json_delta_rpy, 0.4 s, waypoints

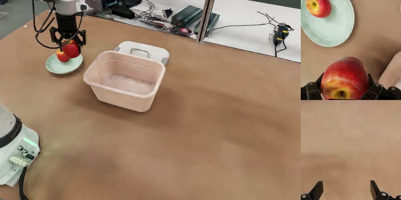R 586 -546 484, 6 0 -100, 1 -100 0, 87. L 414 515 179, -19 6 -98, 41 -90 -14, 76. Camera -137 -78 728, 59 22 -78, 36 -93 1

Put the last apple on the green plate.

{"left": {"position": {"x": 23.2, "y": 119.3, "z": -74.9}, "rotation": {"roll": 0.0, "pitch": 0.1, "yaw": 9.9}, "grip": 0.41}}
